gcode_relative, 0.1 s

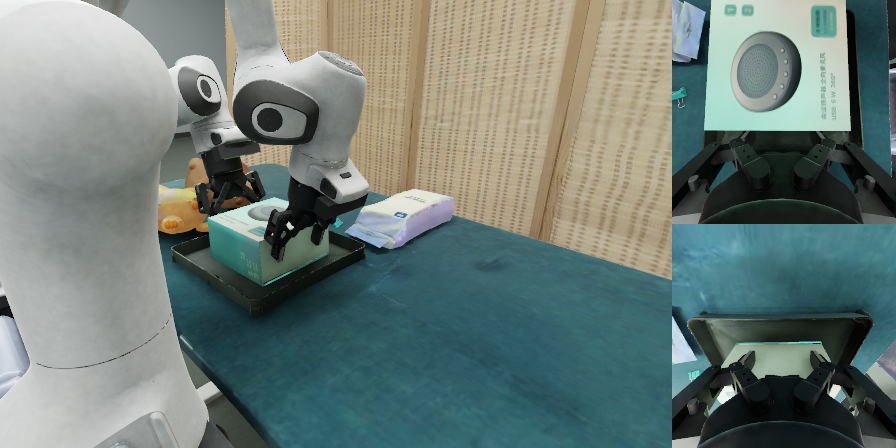R 343 -94 55, -2 33 -94, -100 -4 0, 85. L 339 91 53, 2 -32 -95, -100 -4 0, 85. Camera -55 -596 364, 65 66 -38, 71 -70 0

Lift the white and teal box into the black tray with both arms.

T1 G91 G1 X-0.4 Y0.5 Z-0.3 A0.0 B0.0 C0.0 S85.0
T2 G91 G1 X0.0 Y0.0 Z0.0 A-0.1 B0.0 C0.0 S84.6
